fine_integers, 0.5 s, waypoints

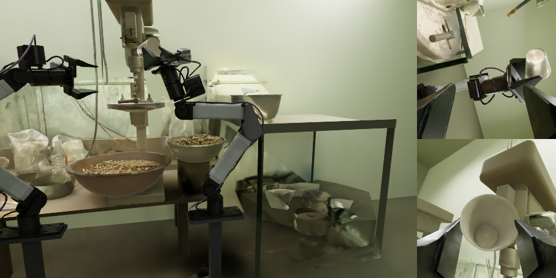R 81 -112 615, 15 32 94, 59 -79 17, 63. L 131 105 514, 60 -80 4, -22 -12 97, 86. Camera -976 -91 474, 96 -20 -18, -21 -98 -1
8121,-11174,61513,-3293,-3457,-24880,6322,13118,10461,51403,15429,3047,7065,8627

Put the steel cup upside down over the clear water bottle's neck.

2474,-6810,59845,-1314,-4857,-23515,2269,7606,8192,53875,15304,2896,4584,8700
